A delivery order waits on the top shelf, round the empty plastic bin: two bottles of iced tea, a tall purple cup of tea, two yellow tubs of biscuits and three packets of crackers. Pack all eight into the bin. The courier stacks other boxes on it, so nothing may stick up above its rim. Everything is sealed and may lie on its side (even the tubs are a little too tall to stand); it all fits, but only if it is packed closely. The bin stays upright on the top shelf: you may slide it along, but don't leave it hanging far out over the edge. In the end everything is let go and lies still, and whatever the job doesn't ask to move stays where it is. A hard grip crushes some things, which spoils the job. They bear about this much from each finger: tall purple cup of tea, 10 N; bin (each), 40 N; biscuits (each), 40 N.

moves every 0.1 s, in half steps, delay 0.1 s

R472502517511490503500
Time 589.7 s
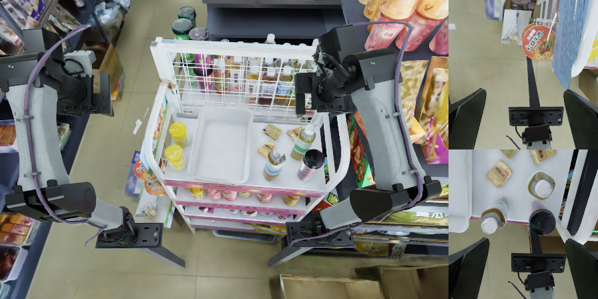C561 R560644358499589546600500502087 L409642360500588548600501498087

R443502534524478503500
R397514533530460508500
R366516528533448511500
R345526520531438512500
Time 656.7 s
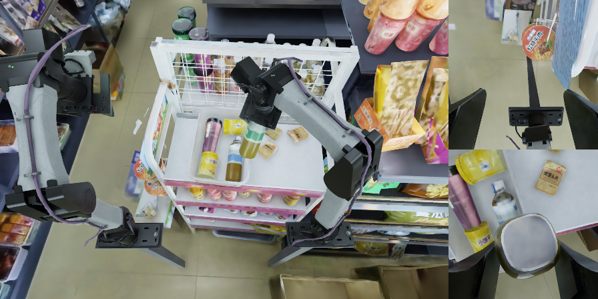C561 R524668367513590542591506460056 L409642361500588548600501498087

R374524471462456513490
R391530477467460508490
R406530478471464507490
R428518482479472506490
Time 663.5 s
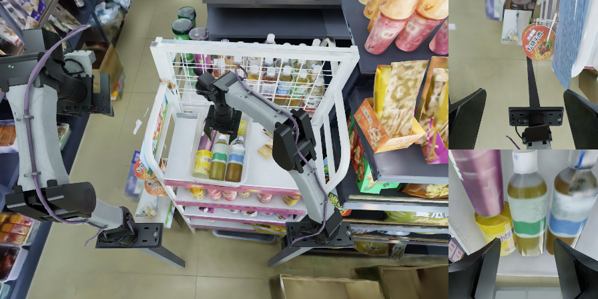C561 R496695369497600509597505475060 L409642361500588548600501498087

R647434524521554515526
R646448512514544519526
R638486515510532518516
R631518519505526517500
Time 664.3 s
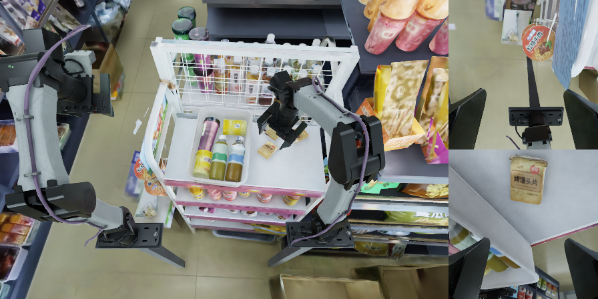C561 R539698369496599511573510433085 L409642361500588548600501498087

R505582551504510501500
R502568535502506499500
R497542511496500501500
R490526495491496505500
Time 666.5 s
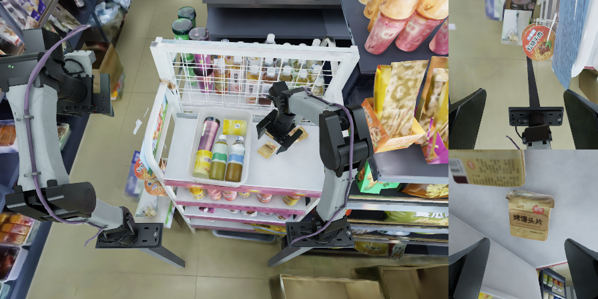C561 R539713373495600506571508430085 L409642361500588548600501498087

R499558498499508498500
R501550496499508498500
R499540496500506500500
R498524501502506499495
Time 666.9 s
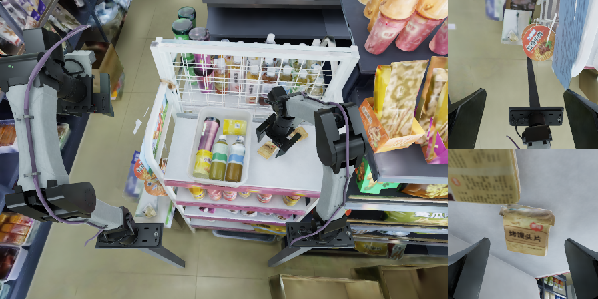C561 R539719372496600504570506429085 L409642361500588548600501498087

R499512504502506501495
R499508504502506501489
R499508502502506501489
R499508502504506501489
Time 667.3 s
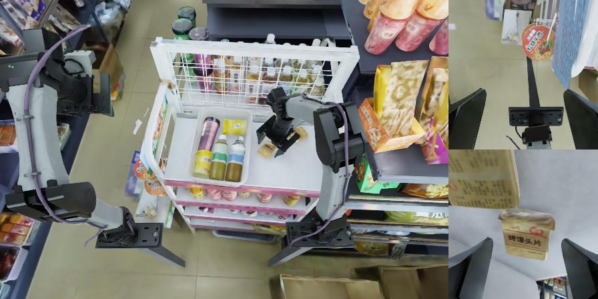C561 R539720372496600504570506429076 L409642361500588548600501498087

R499508504504506501489
R499508504504506501489
R501508502502506501489
R500508500502506499489
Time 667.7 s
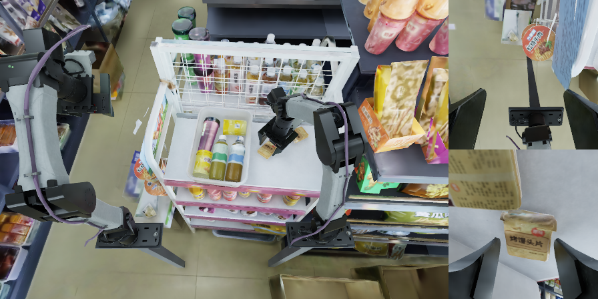C561 R539721373496600505569506428060 L409642361500588548600501498087

R500506500502504499489
R500502500502502499489
R500500500500502500489
R501500502500500500489
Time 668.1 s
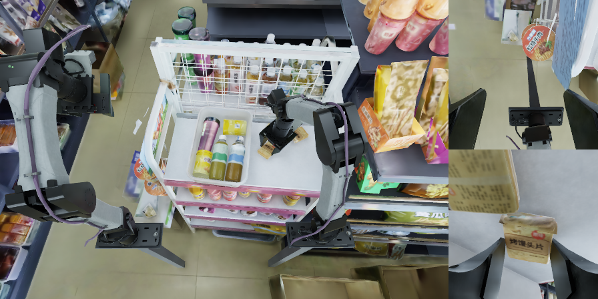C561 R539721373495600505568507427049 L409642361500588548600501498087

R500500500500500500489
R500500500500500500495
R500500500500500500495
R503464495499498498495
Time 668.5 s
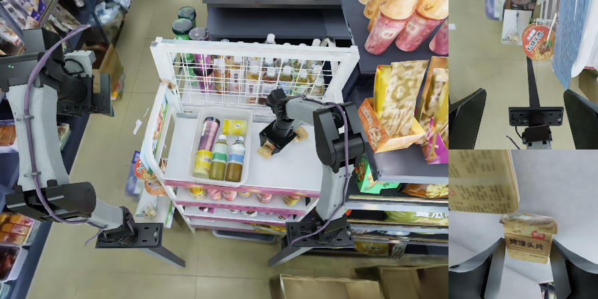C561 R539721373495600505568507427049 L409642361500588548600501498087

R507428488498494499505
R517416466500474492500
R528408448502452487500
R523404439504434486500
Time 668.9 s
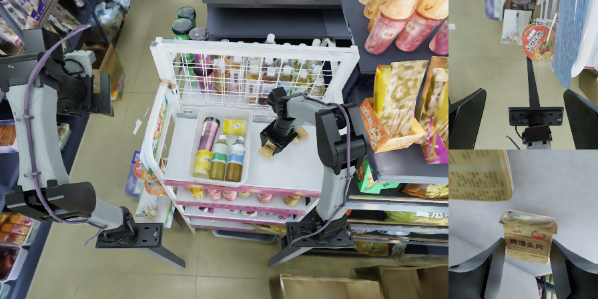C561 R540717370496600504570505429049 L409642361500588548600501498087

R517410430504422484500
R504412432500418485500
R497410440500418487500
R486408448500418492500
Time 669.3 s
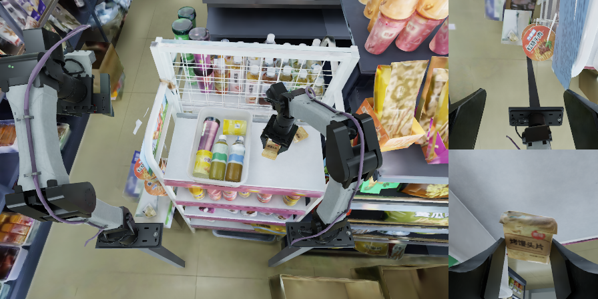C561 R539705363497600506590505456049 L409642361500588548600501498087

R476406455501418496500
R467418453496418499500
R462430451489420499500
R458436452487420500500
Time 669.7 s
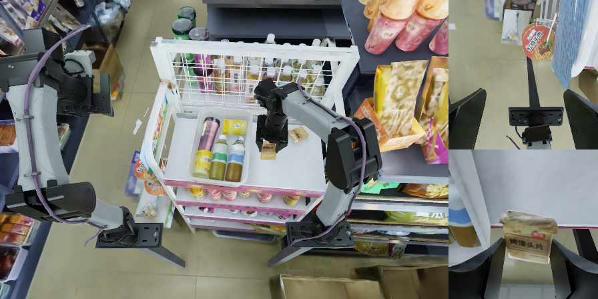C561 R535697358497600506599504487049 L409642361500588548600501498087

R455442455487420498500
R450454459486420496500
R449464461484420494500
R446474466486420496500
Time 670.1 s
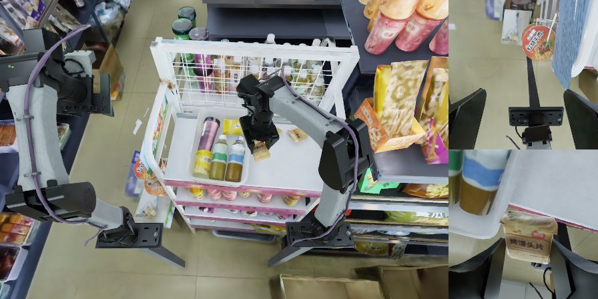C561 R524688353494600503596505529049 L409642361500588548600501498087

R443480471489420497500
R439492472491420497500
R432498477493420498500
R429514480494422500500
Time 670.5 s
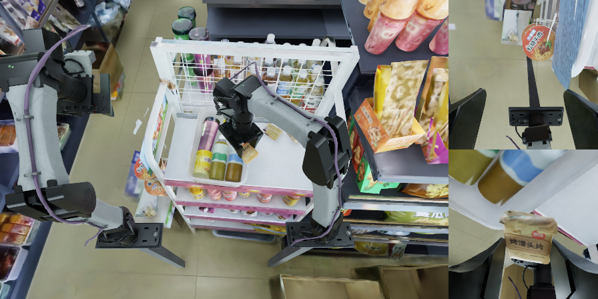C561 R513686351495600499579505561049 L409642361500588548600501498087

R427524480494422502500
R429538486497430503500
R424548491500436508500
R442552495500452508500
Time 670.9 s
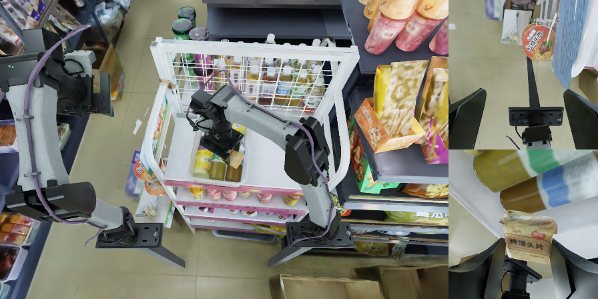C561 R501692348496600495553506584049 L409642361500588548600501498087

R459552496500466506500
R482536495500480500500
R502526491498488494500
R504516493498492492500
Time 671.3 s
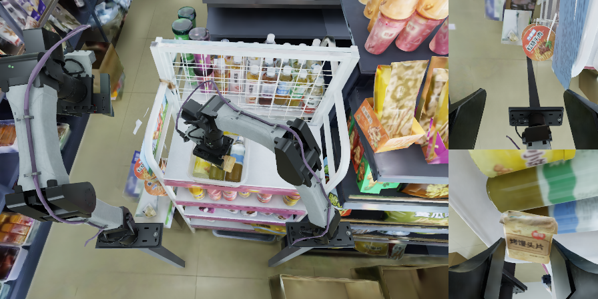C561 R496698347494600495542507591049 L409642361500588548600501498087

R505510494498492494500
R503508497498492494500
R501508496496492495500
R501508496497492497500
R501506496497492497500
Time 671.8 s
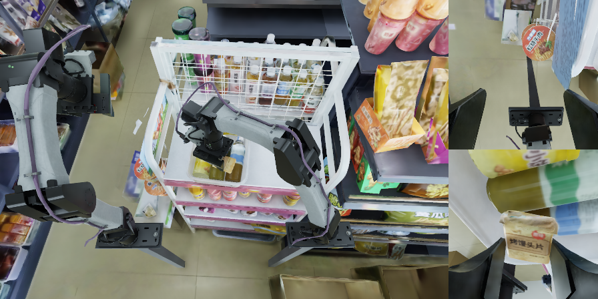C561 R496700347495600495541507591049 L409642361500588548600501498087

R501502498499494496500
R501500498499494496500
R501496498
R502494499
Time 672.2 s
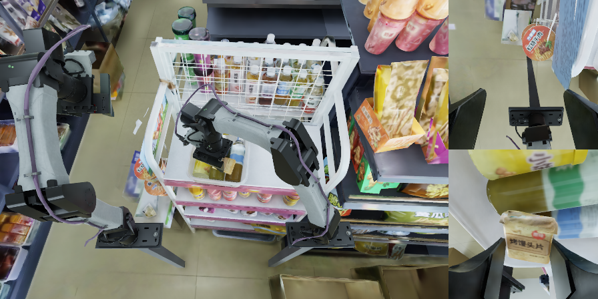C561 R496701346497600494539507592049 L409642361500588548600501498087

R502492499
R504494499
R504496499
hold
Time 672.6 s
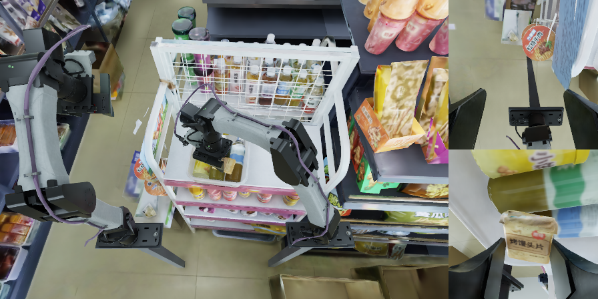C561 R496700346497600493538507592049 L409642361500588548600501498087

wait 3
R492514509504502505500
R483532513507504508500
R488542510506504507500
R497548505503504503500
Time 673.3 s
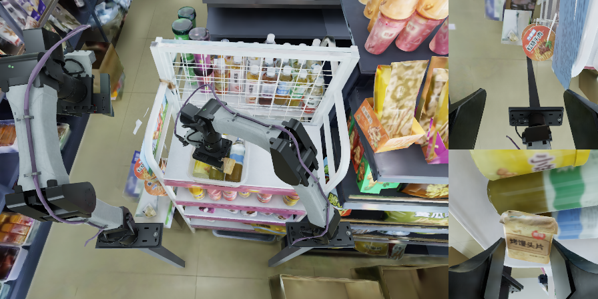C561 R496702346497600494538507592049 L409642361500588548600501498087

R502536501501504502500
R504524499500504500500
R504514499500504500526
R506508498499504498526
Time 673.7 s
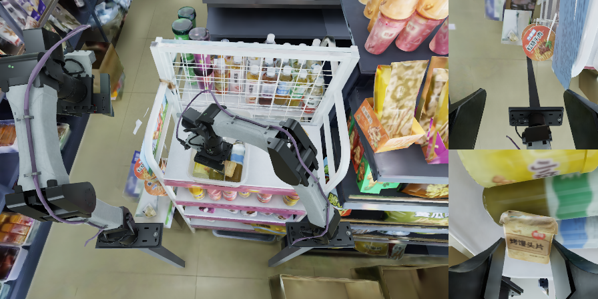C561 R497706346497600493538508592053 L409642361500588548600501498087

R511468495499504498518
R517428493
R507414515507504510500
R496412537515504523500
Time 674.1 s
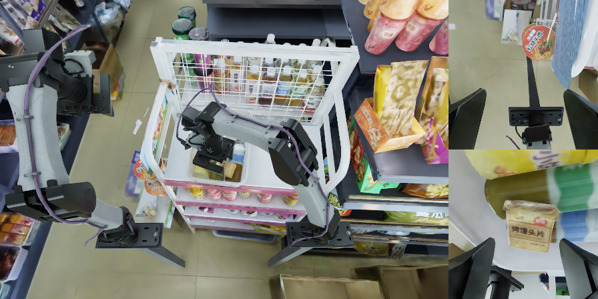C561 R497702345498600492538508592074 L409642361500588548600501498087

R509428570527502542500
R521436604537502560500
R553436626545506574500
R564434635550504583500
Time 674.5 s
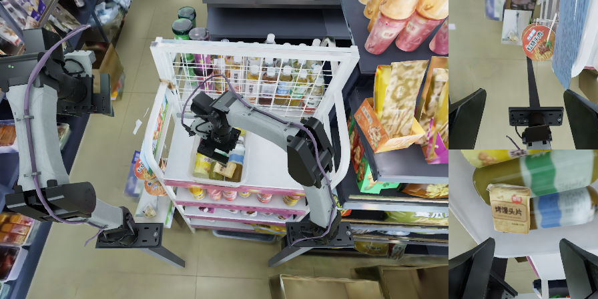C561 R502694353484599502539505592074 L409642361500588548600501498087

R572438635555504586506
R573444637560502587506
R574460641567504584500
R575470646572506581500
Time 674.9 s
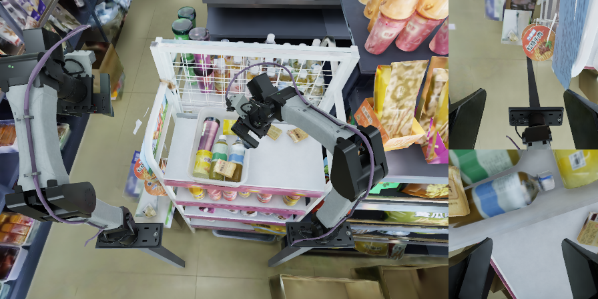C561 R522691370455586522549503587079 L409642361500588548600501498087

R569496640571510575500
R564514635569512569500
R544526610563510556500
R532540591551508545500
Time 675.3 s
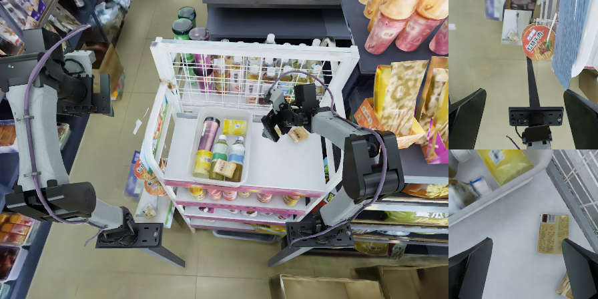C561 R539701386438563546561502579079 L409642361500588548600501498087

R514534561537504533500
R509522545528502523500
R500498529524500516500
R496492514516498510500
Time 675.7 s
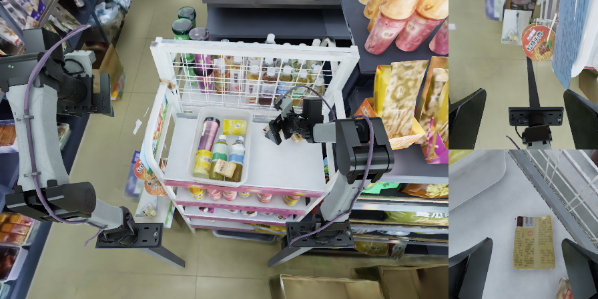C561 R543713392434552554565503576079 L409642361500588548600501498087

R495488506513496509500
R497486503511496509500
R497486503511496507500
R497488503511498507500
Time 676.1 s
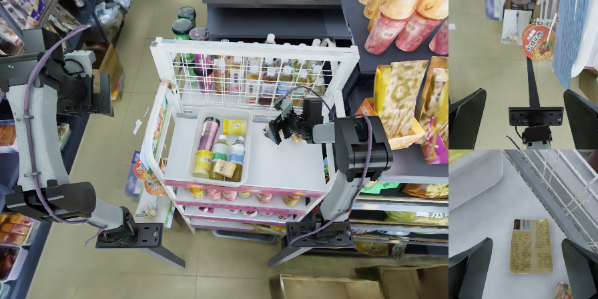C561 R543713393433551555564502577079 L409642361500588548600501498087

R497488503511498507500
R499488502511498507500
R498486507509498508500
R499484511508500506500
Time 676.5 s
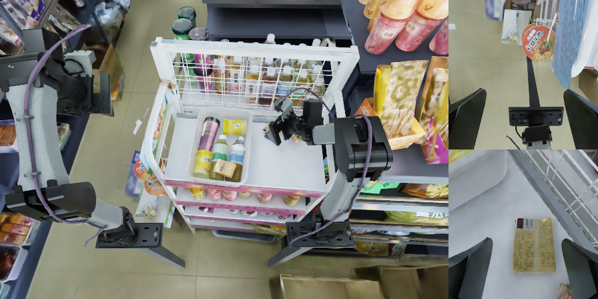C561 R542713392432549554563502577079 L409642361500588548600501498087

R501488510507500504500
R500492506
hold
hold
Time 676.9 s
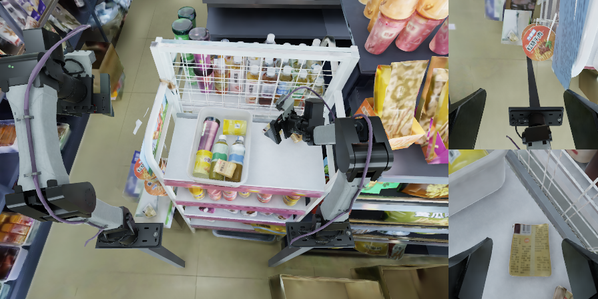C561 R542711394431546556563501578079 L409642361500588548600501498087

hold
R501504498
R501504498
R502504499
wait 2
R506512505504498499500
R510520512508496498500
R509528510508498498500
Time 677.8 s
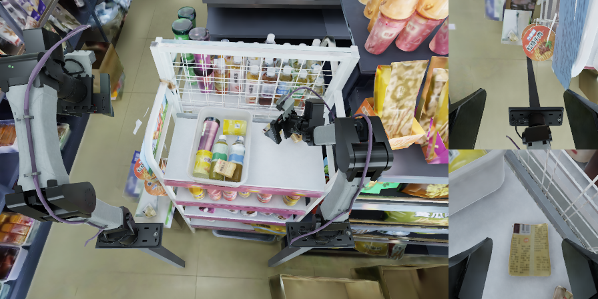C561 R543712394431545556563501577079 L409642361500588548600501498087

R505530509508498498500
R499524504508496498500
R499522504506496498500
R498514501504498499495
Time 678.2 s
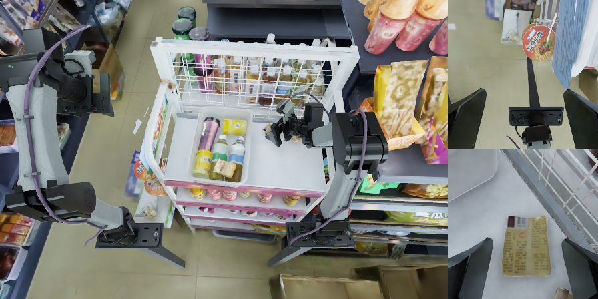C561 R544718394431546556564502577079 L409642361500588548600501498087

R498508499502498499495
R499502498502498499491
R498498501502498499491
R498500501502498499491
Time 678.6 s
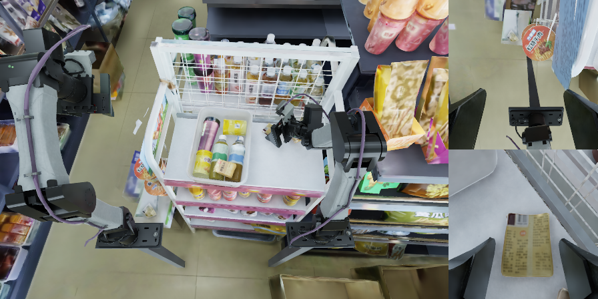C561 R544720394431546556564502577071 L409642361500588548600501498087

R498500501502498499491
R498500501502498499491
R498498501502498499491
R498500501502498499491
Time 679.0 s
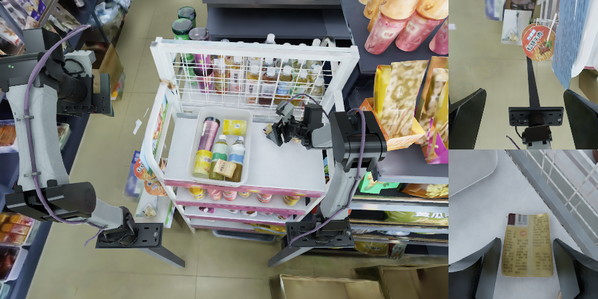C561 R544719394431546556564502577058 L409642361500588548600501498087

R498500501502498499491
R500500500502498499491
R500500500502498499491
R500500500500500500491
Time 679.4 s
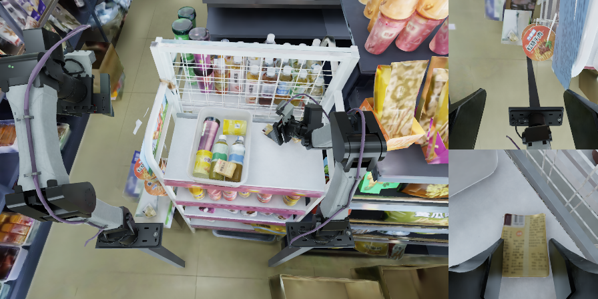C561 R544719394431546556563501577049 L409642361500588548600501498087

R500500500500500500491
R500500500500500500495
R500500500500500500495
R503472503498504499495
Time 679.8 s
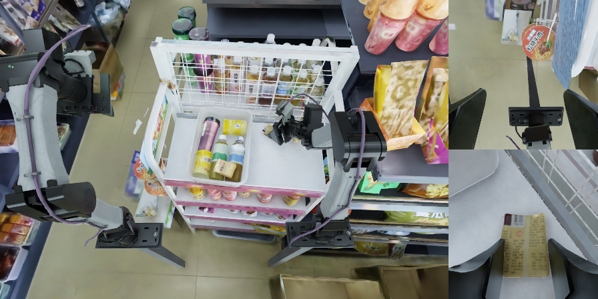C561 R544719394430546556563501578047 L409642361500588548600501498087

R507442508493508498505
R519436494483532493500
R529430485476558489500
R529422477477576486500
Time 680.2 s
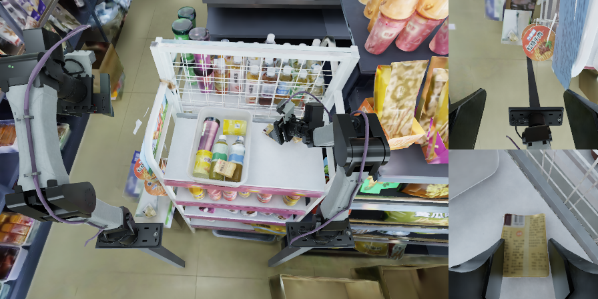C561 R544717393432548555565504576047 L409642361500588548600501498087

R520430463475584487500
R512420463479588492500
R511402474488594495500
R501394470496596499500
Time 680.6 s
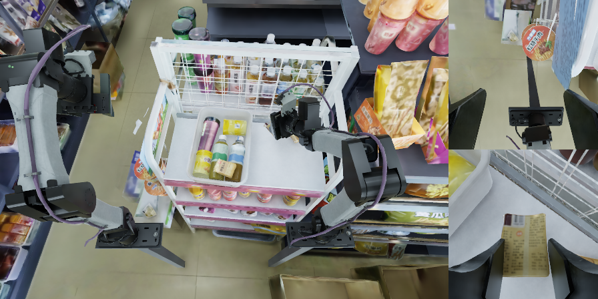C561 R544704390454556569585504553047 L409642361500588548600501498087

R493384469502598501500
R472394469511596501500
R459406467519594501500
R444428459525586499500
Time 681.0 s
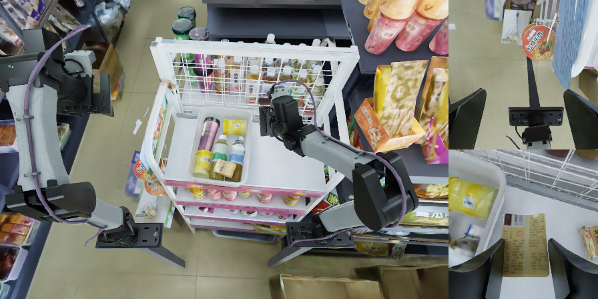C561 R534690383484558580598503517047 L409642361500588548600501498087

R437442456529582500500
R433478458528576496500
R435500457530570495500
R447520464525560494500
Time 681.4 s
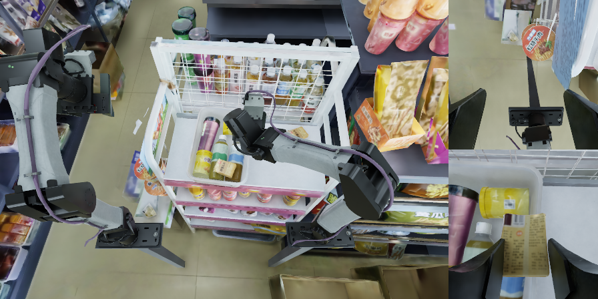C561 R514687375506552585600502492047 L409642361500588548600501498087

R459530468524550495500
R478522482520538496500
R487514491518526497500
R505498496513516496500
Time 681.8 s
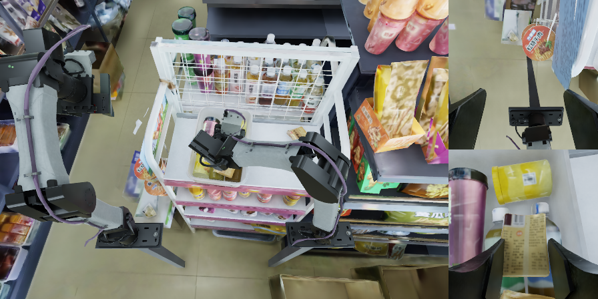C561 R503698370521550584597501475047 L409642361500588548600501498087

R513488500510510493500
R513478502512506492500
R513476502512506490500
R513476502512506490500
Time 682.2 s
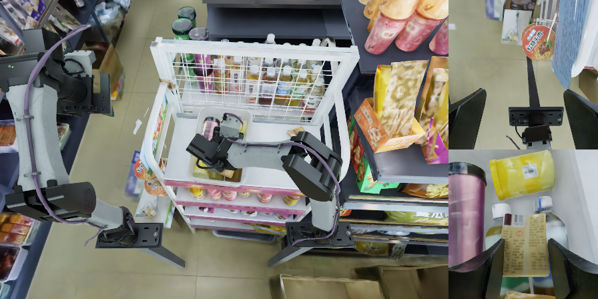C561 R502701369523550583596502472047 L409642361500588548600501498087

R515476502512506490500
R513476502512506490500
R513476502512506490500
R513476502512506492500
R509478503510504493500
R507484502507504496500
R503488503506502498500
